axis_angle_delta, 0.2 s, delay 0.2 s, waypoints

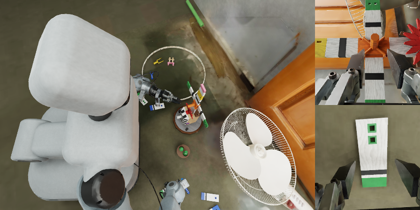R 231 -263 25, -5 -3 -100, 48 -88 1, 57. L 304 226 312, 90 -44 0, 0 0 -100, 31. Camera 159 -190 1290, 1 38 -93, 100 -3 0

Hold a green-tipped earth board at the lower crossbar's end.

right position: -0.2 0.0 -1.1; rotation: -0.19 -0.08 0.98 0.7; gripper: 5.8
left position: 0.1 0.0 0.0; rotation: -0.32 -0.03 0.95 0.7; gripper: 3.2
